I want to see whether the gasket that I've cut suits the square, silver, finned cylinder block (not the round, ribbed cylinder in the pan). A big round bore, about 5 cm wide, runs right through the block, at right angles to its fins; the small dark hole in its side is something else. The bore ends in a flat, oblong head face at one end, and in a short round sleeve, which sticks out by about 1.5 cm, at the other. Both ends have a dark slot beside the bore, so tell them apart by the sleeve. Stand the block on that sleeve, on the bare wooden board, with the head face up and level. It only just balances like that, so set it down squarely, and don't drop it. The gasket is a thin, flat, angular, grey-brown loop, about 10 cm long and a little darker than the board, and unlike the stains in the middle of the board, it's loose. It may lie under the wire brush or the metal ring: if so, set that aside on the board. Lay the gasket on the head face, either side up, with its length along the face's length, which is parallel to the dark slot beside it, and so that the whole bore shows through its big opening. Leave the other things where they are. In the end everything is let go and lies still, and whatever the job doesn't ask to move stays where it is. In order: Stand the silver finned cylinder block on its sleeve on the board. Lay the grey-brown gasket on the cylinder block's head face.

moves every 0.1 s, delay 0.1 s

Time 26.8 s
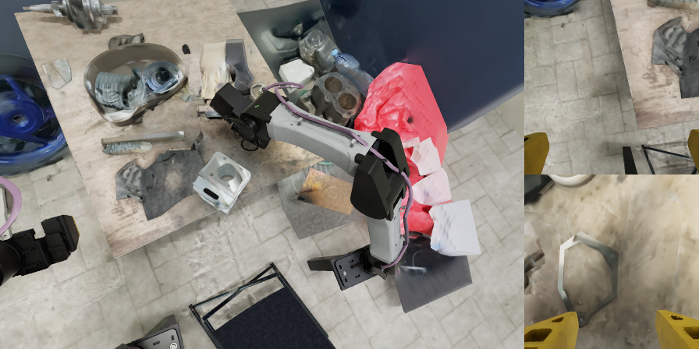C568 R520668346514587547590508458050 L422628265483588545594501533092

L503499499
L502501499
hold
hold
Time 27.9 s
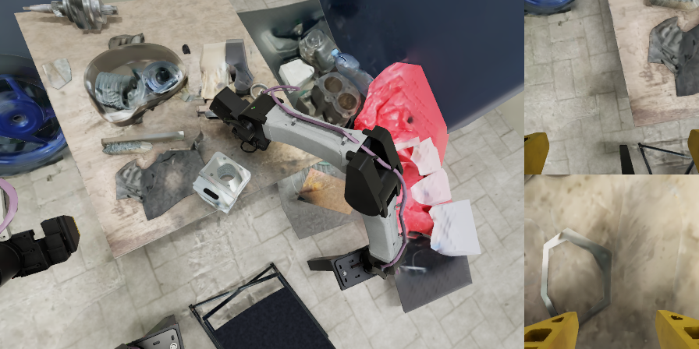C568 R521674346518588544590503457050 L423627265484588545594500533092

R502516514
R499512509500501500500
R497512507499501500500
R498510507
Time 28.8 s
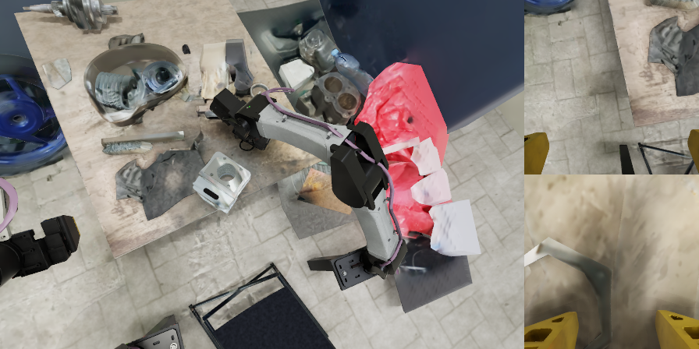C568 R522681349522588542589500454050 L423627265485588545594500533092

R529508488494503495500
R530508487493503495500
R527501488494503496500
R523494489495502497500
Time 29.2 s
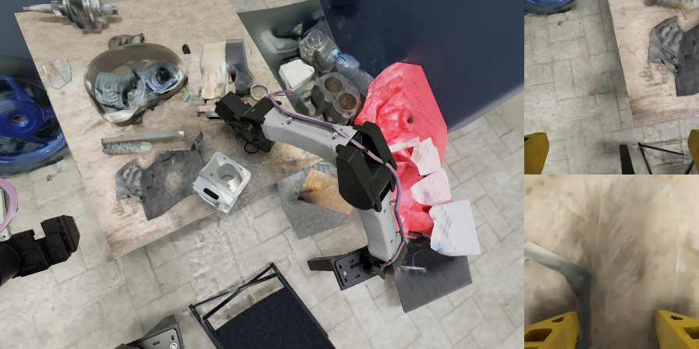C568 R526681348523587543588499453050 L423627265485588545594500533092

R512487492497501500508
R501480496499499502508
R491476499501498504519
R483473502502497506515
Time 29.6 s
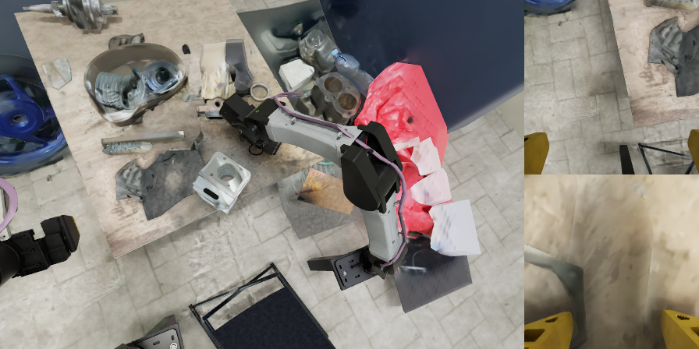C568 R529681346526588540588496453060 L423627265484588545594500533092

R480471505503497507508
R482473505503497506500
R485477503503498505514
R487480502502498504514
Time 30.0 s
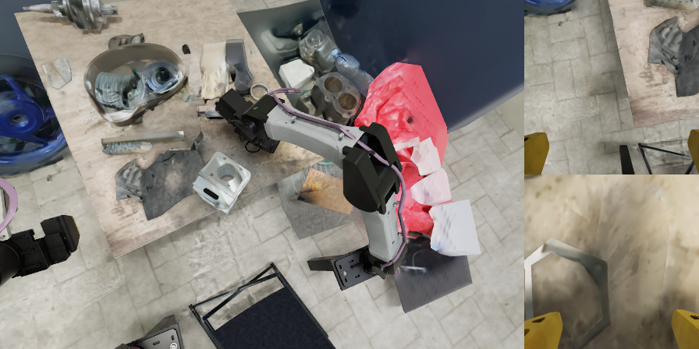C568 R525677347522588542589500454075 L423627265484588545594500533092

R487481503502498504508
R487481504503498504500
R488484503502498504500
R489486503502498503500
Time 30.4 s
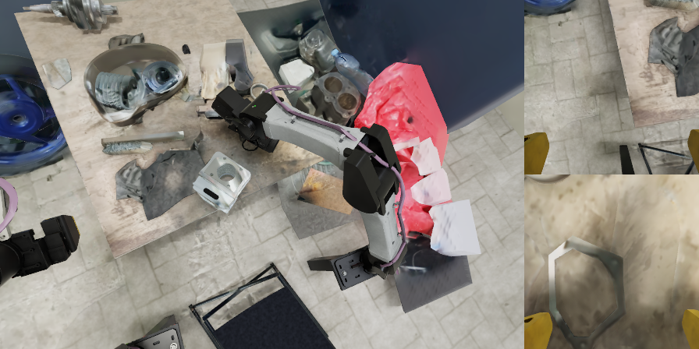C568 R522674347519588544590503456085 L423627265484588545594500533092

R489486503502498503500
R490488503501498503500
R494491502
R496493502
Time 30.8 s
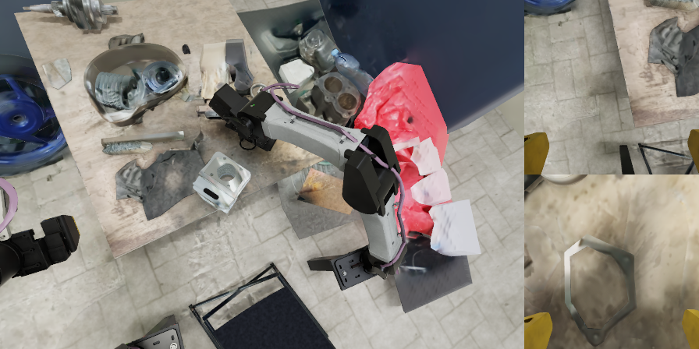C568 R520672348517587546590505457085 L423627265484588545594500533092

R497494501
R497493501
R497493502
R497494502
R498495502
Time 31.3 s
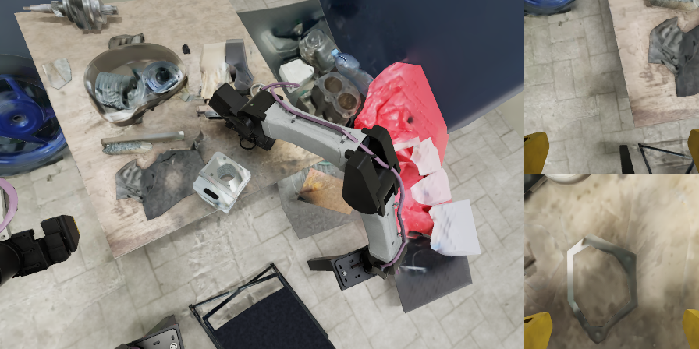C568 R519672348516588546590505457085 L423627265484588545594500533092

R499497501
hold
hold
hold
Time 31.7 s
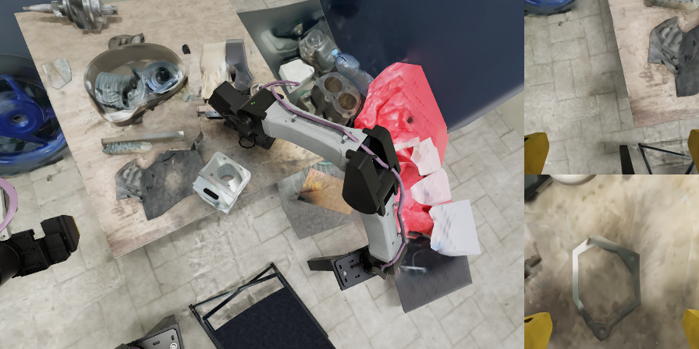C568 R519671348516588546590506458085 L423627265484588545594500533092

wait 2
R501507508
R502514517499500498500
R501521520
R503528520498499496500
R506531511496499495500
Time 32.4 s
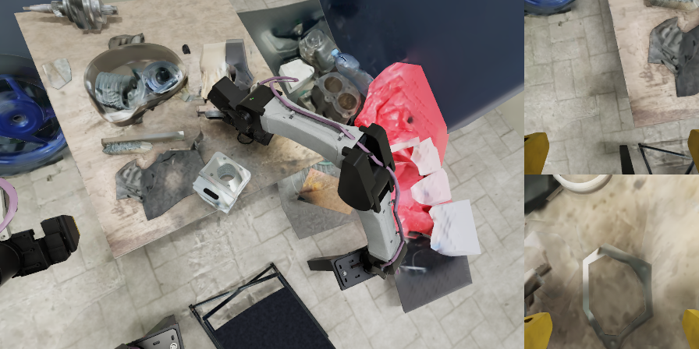C568 R518672352515587546591506458085 L423627265484588545594500533092

R503528505496499496500
R500524502497499497500
R500522501498500497500
R500519501498500497500
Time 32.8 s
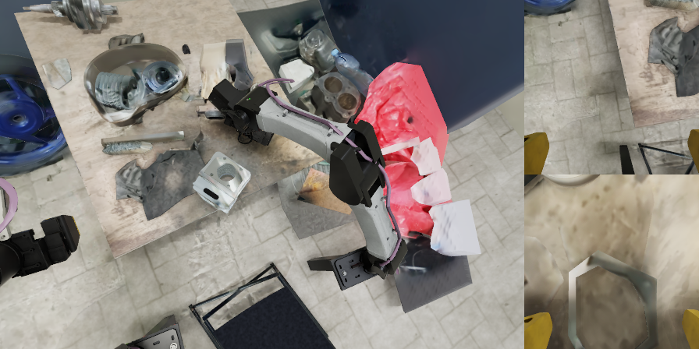C568 R519679354519588543591501459085 L423627265484588545594500533092

R501516501
R501512501499500499495
R501510500499500499495
R501509500500500499492
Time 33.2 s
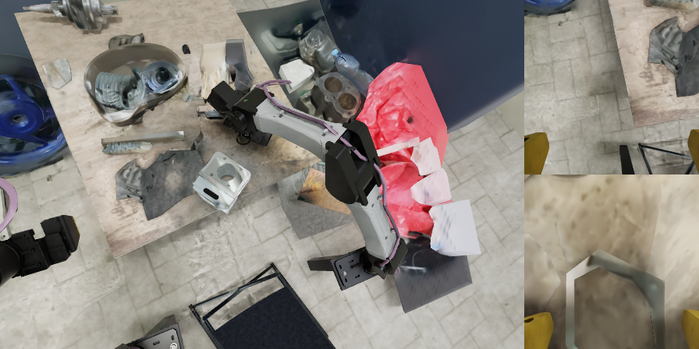C568 R519681354519588543591500459082 L423627265484588545594500533092

R502509500499500499492
R502509500499500499492
R502509499499500498492
R502509499499501499492
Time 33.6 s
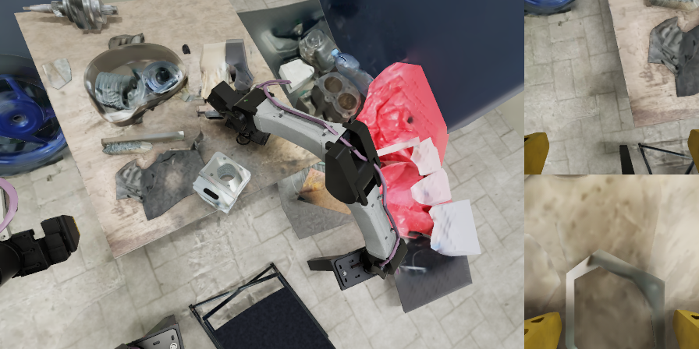C568 R519681354519588543591500459070 L423627265484588545594500533092

R502509499499501499492
R501494500501501501492
R500480500503500503492
R498464496504497504492
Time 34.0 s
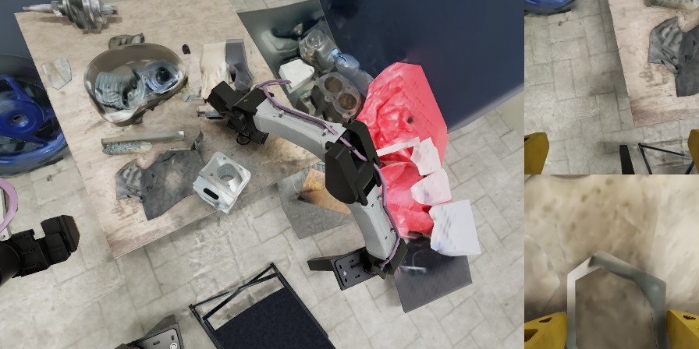C568 R519681354520588543591500459064 L423627265484588545594500533092

R497450493504493505495
R493433486505487505506
R489418483506482505500
R489430485505484505500
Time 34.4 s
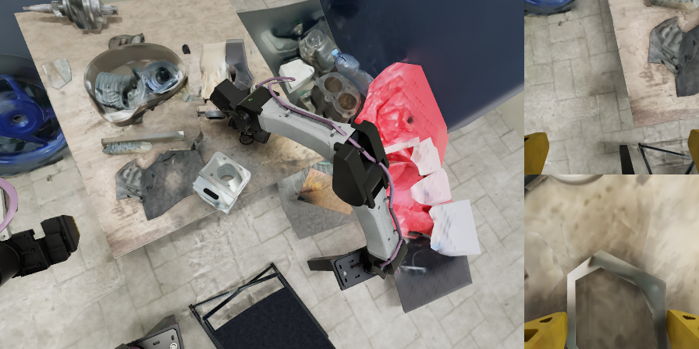C568 R519675353516588545593501464063 L423627265484588545594500533092

R488434480504481503500
R491441476502479501500
R491444472502476500500
R490442469503474501500
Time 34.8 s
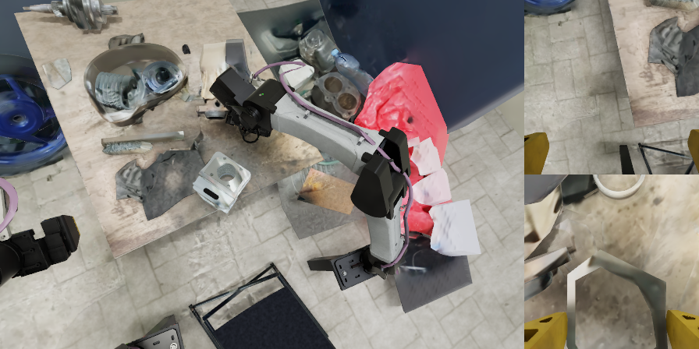C568 R516660348506587548598503482063 L423627265484588545594500533092

R488446469503473501500
R488454469503472501500
R488465469503472501500
R488473469503472502500
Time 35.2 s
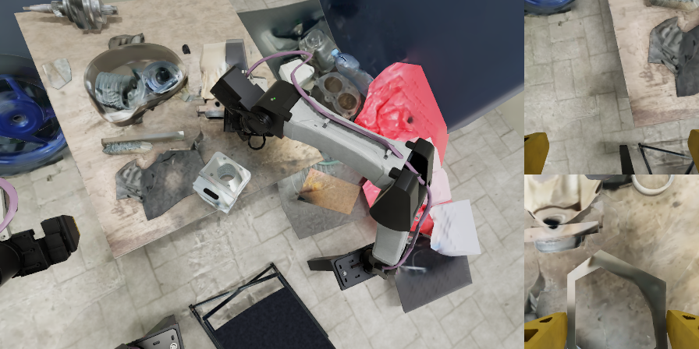C568 R512650340495587549600502507063 L423627265484588545594500533092

R485475471504471504500
R482474472505471505500
R481474473506471506500
R480474473506471507500
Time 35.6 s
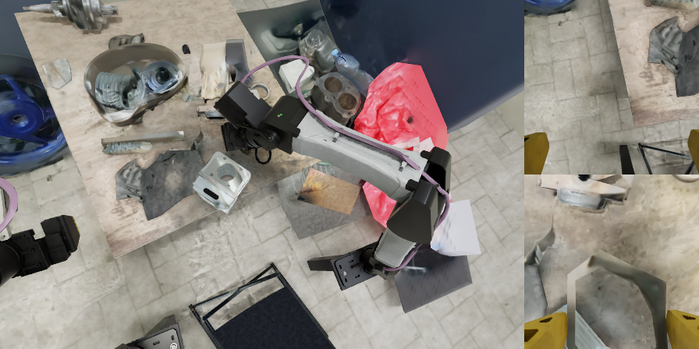C568 R511651331486589544594499533063 L423627265484588545594500533092

R480477472506471507500
R479478472505471507500
R480480474505473508500
R481480477505475508500
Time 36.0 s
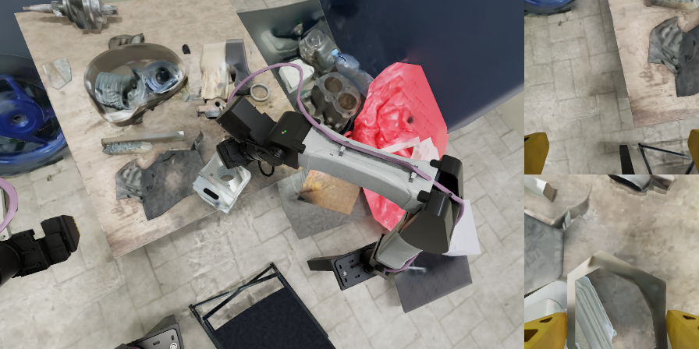C568 R507652322475589539583499556063 L423627265484588545594500533092

R484479480505479508500
R486476486505485508500
R487474488505487509500
R488475488504488509500
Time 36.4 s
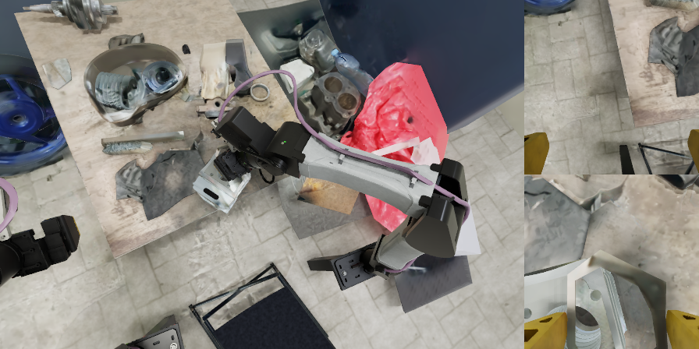C568 R505655318469589533571499570063 L423627265484588545594500533092

R490476488504489508500
R489476487504489508500
R490476487504489508500
R490476487504489508500
